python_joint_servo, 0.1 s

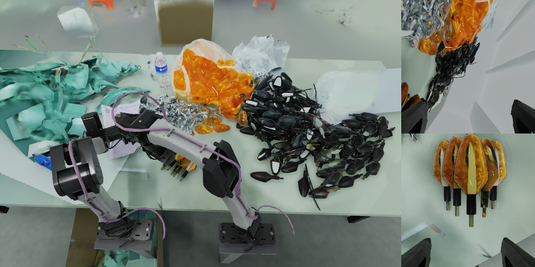R joints 60 118 115 -88 17 92, 237 85 181, 24 -15 -96, -53 -85 0, 60. L joints 22 96 44 19 75 -77, 379 205 180, 56 -82 -14, 34 8 94, 71. Camera -163 -43 901, 57 0 -82, 3 -100 2
right.servo_j([1.043, 2.066, 2.015, -1.530, 0.290, 1.604])
right.gripper.move(0.060)
left.servo_j([0.377, 1.677, 0.766, 0.339, 1.314, -1.349])
left.gripper.move(0.071)

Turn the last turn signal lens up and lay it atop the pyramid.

right.servo_j([1.049, 2.063, 2.018, -1.552, 0.289, 1.609])
left.gripper.move(0.072)
